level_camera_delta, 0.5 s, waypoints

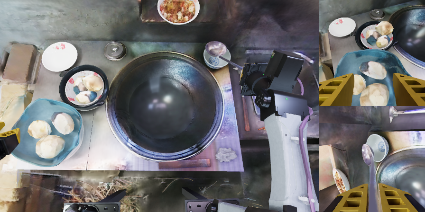R 301 535 312, 8 67 74, -1 74 -67, 8. L -413 515 109, 29 58 76, 93 0 -36, 44. Camera 789, 2 94 33, 100 -2 0

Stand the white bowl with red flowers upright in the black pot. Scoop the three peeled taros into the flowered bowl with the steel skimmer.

R506507502502504499492 L500500500500500500501
